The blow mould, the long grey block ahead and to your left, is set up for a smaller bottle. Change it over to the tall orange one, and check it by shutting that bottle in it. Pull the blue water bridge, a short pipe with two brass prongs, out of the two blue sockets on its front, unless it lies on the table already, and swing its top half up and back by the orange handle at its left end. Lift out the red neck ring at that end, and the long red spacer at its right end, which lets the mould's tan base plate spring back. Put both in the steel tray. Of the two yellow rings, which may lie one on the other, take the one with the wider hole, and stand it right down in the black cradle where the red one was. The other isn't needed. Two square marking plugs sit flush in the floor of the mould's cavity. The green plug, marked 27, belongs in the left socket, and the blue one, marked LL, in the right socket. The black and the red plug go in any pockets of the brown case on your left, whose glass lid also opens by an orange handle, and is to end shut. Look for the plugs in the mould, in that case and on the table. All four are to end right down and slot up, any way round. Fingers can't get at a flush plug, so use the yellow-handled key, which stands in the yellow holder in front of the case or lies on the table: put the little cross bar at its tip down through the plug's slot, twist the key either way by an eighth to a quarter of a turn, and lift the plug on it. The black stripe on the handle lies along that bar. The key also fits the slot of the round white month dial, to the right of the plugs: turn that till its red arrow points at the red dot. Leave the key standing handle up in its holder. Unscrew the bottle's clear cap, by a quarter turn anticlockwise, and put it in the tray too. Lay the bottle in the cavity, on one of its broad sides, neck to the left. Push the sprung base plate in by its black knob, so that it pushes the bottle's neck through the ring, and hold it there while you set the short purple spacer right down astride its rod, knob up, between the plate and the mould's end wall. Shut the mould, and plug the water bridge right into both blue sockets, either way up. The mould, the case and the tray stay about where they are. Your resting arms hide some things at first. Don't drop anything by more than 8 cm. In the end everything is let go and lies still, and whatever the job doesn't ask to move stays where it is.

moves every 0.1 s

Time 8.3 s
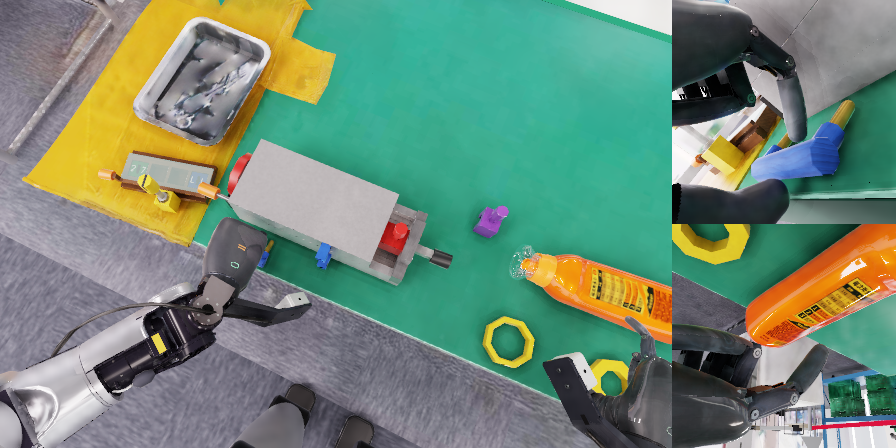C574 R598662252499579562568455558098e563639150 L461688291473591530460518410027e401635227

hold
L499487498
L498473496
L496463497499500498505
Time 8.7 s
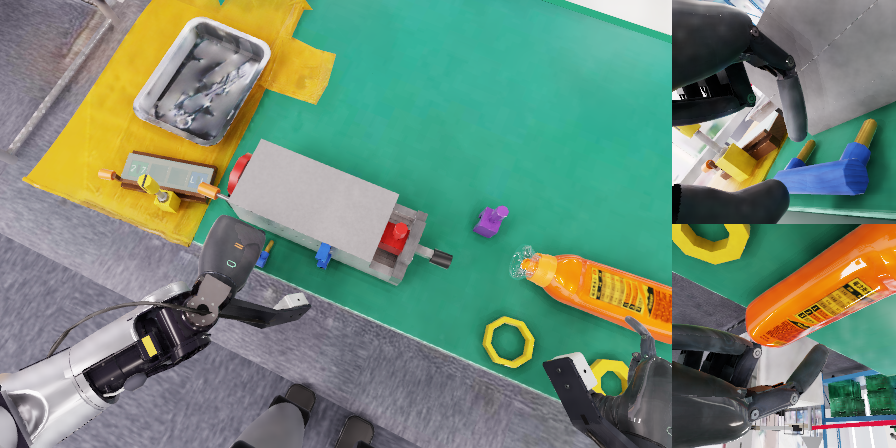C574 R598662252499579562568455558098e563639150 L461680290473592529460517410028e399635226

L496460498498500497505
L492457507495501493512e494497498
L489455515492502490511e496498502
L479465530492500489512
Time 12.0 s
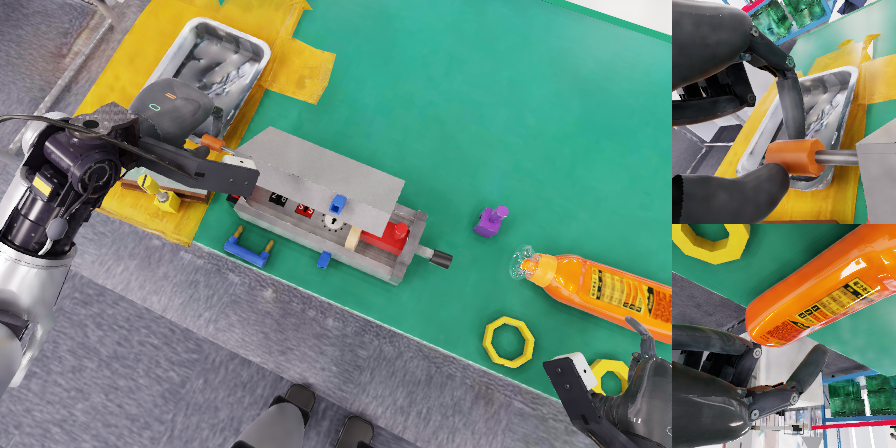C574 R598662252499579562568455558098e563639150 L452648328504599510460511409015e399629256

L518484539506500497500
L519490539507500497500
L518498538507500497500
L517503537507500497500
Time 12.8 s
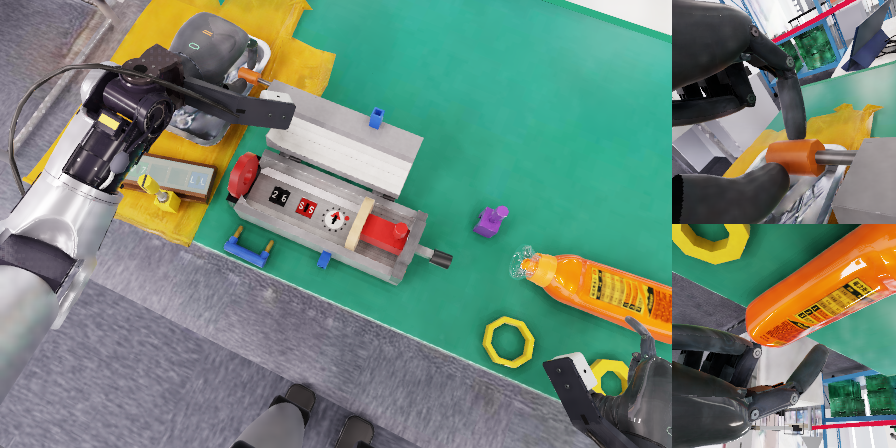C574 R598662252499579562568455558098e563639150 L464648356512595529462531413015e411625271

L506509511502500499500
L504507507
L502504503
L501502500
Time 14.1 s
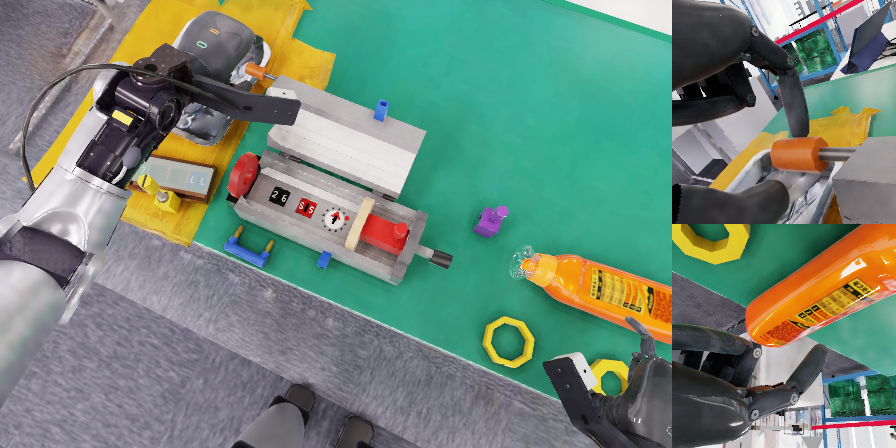C574 R598662252499579562568455558098e563639150 L465651358512595530462532413036e413624273

L500500500500500500517
hold
L498484495
L496470490
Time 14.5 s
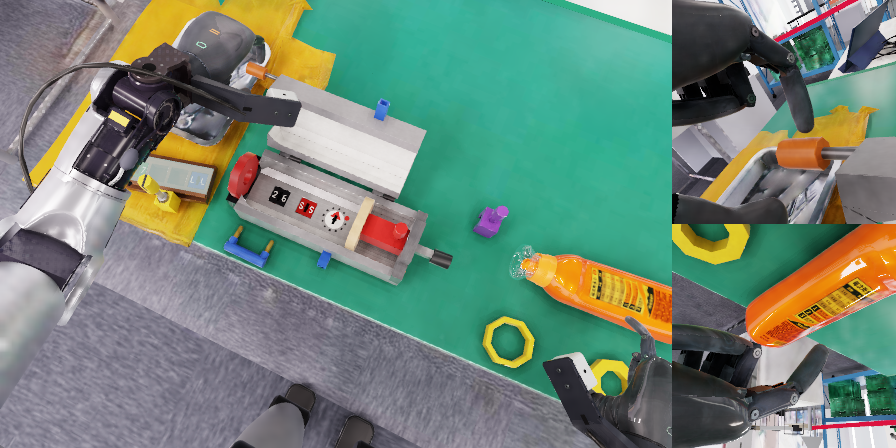C574 R598662252499579562568455558098e563639150 L466647356512595529462531413044e412625272

L490481477497499502523
L487500464491499504523
L487514456488500505532
L487518455489500506524
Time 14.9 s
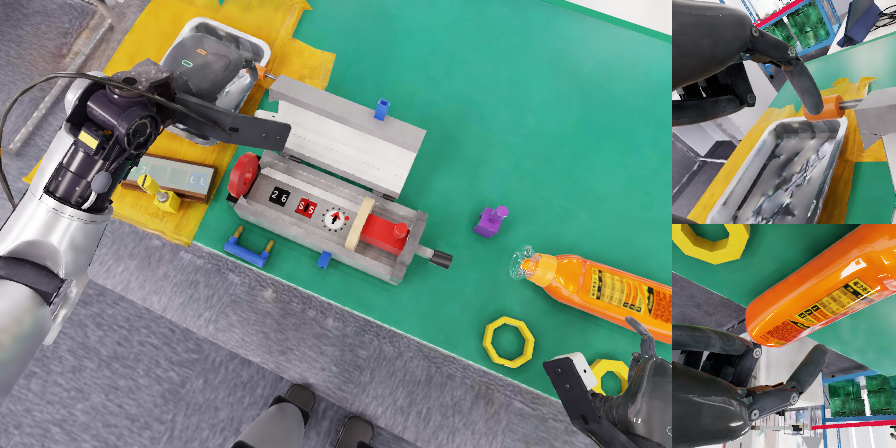C574 R598662252499579562568455558098e563639150 L461648341506599516461517410080e407627265

L488522453488500506517
L489524452487500506509
L492527467491500504505
L496529482495500501500
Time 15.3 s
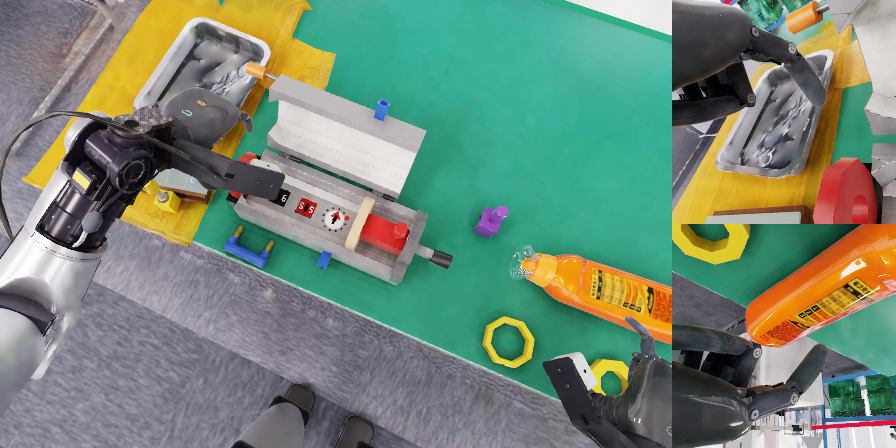C574 R598662252499579562568455558098e563639150 L458658325500600501460501408091e404631257

L497532492
L499533497e494500495
L499532499e495499497
L497531500
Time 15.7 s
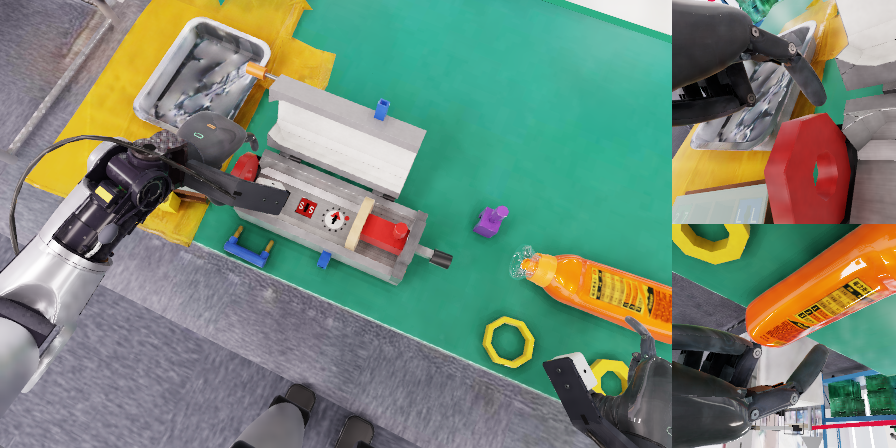C574 R598662252499579562568455558098e563639150 L458671324500600500460500408091e403632254

L498518500500500501480
L499506500500500501480
L500500501501500500486
L499501500500500500495
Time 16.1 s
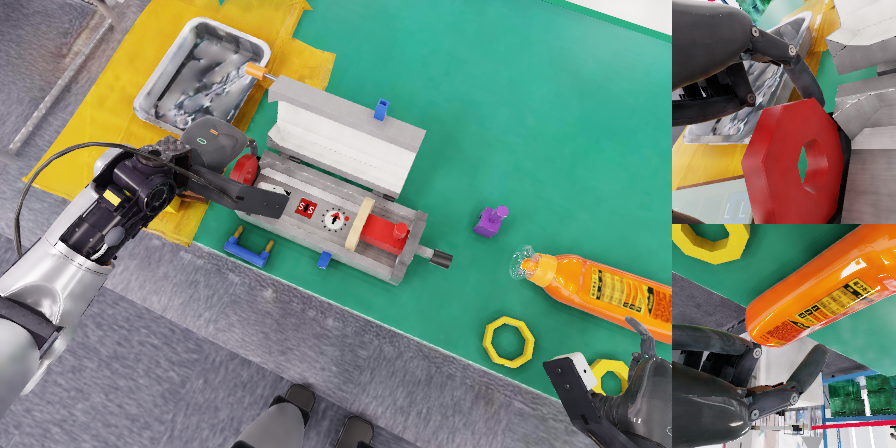C574 R598662252499579562568455558098e563639150 L458674324499600500460500408074e403632254

hold
hold
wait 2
L499485500
L499468500
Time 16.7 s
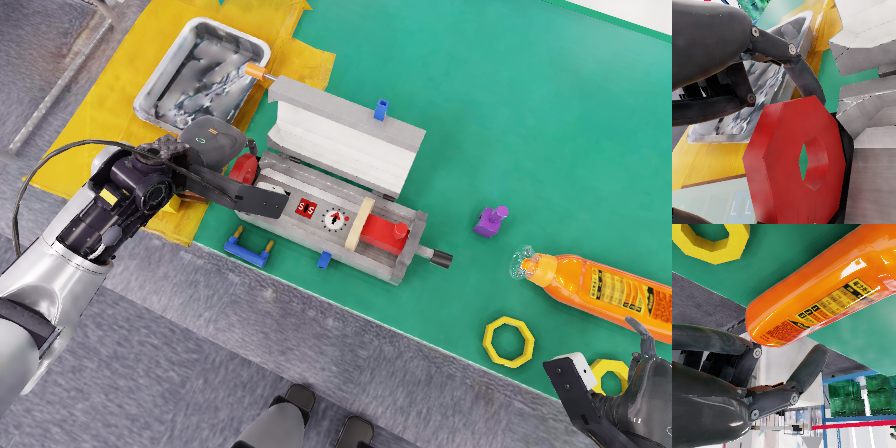C574 R598662252499579562568455558098e563639150 L458671323499600498460498408073e403632254

L497456508503497499500
L494453516504494500500
L488455530506487500500
L483457542509480499500
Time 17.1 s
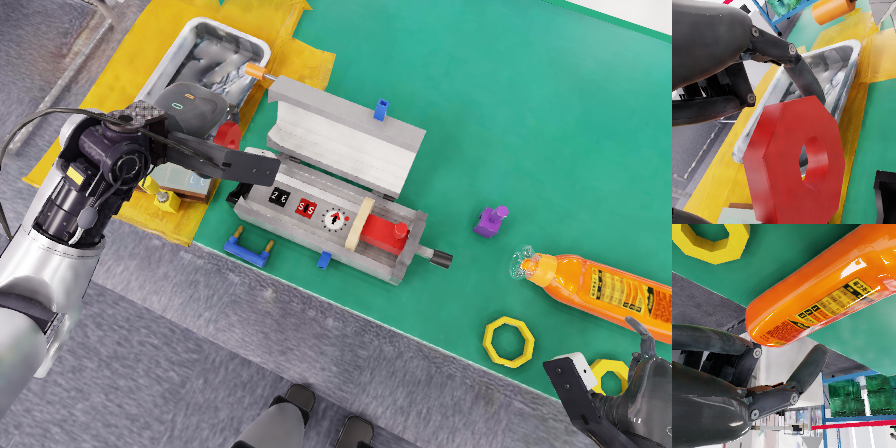C574 R598662252499579562568455558098e563639150 L453654331497600503474503404073e406631258

L478469550510478498500
L476479554510477498500
L474490556509477500500
L475495556509478499500
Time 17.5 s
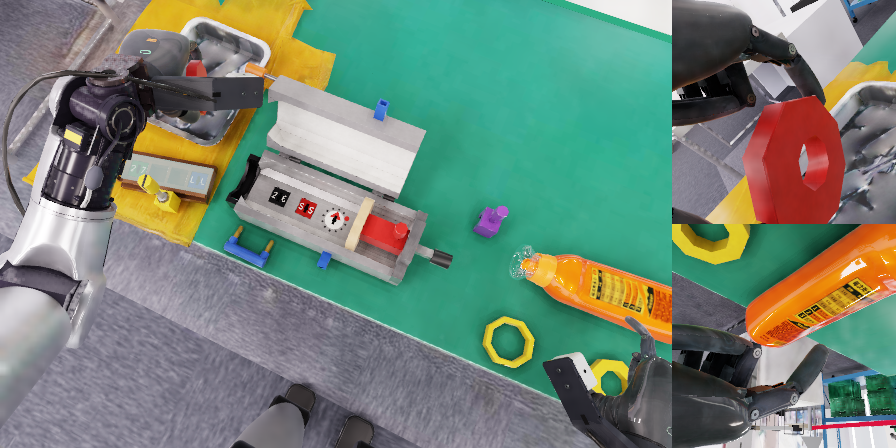C574 R598662252499579562568455558098e563639150 L444648350495599514502514401073e412630265

L475504555509478499500
L474511554509477499500
L480522544507481500500e530490520
L486529536506485500500e529487520
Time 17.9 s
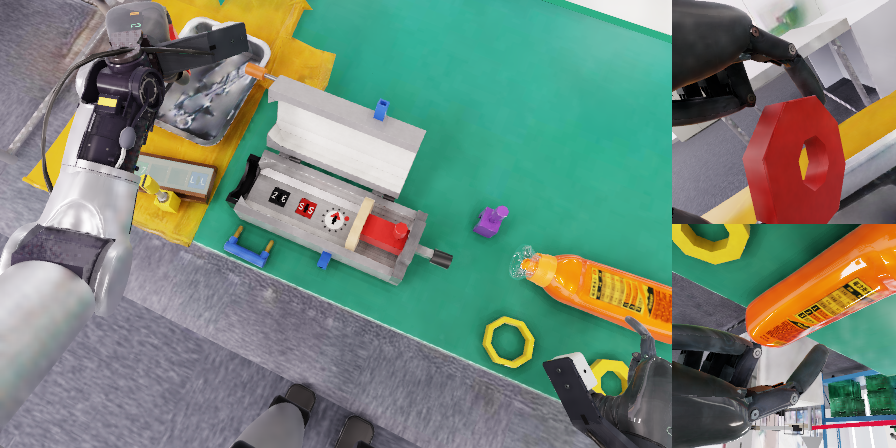C574 R598662252499579562568455558098e563639150 L431655372487596525535528410073e422625274

L496534522503492498500
L498533512501496499500
L499532507
L501530505
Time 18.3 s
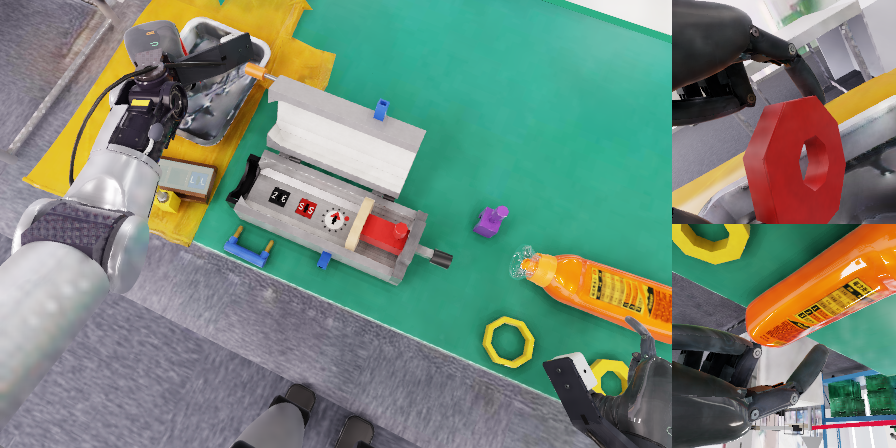C574 R598662252499579562568455558098e563639150 L430669377487596525540528413073e428621279

L500521504
L501514503
L500505503
hold
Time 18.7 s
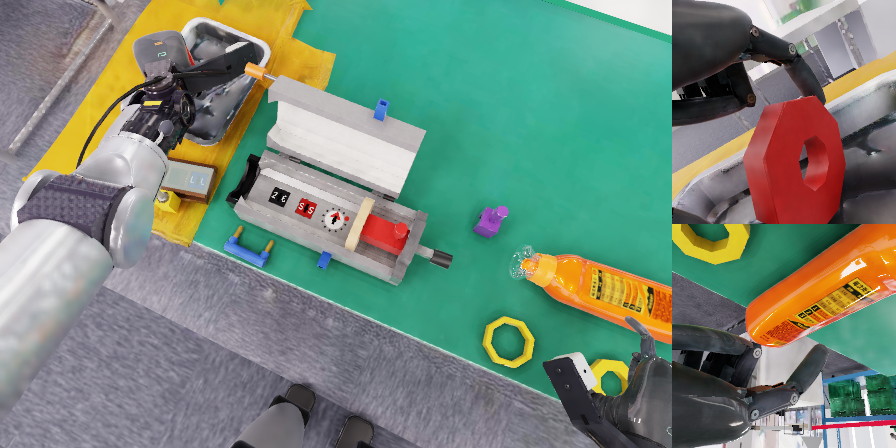C574 R598662252499579562568455558098e563639150 L431676377487596526540529413073e431614285

hold
hold
L499499500500500500525
L499499500500500500525
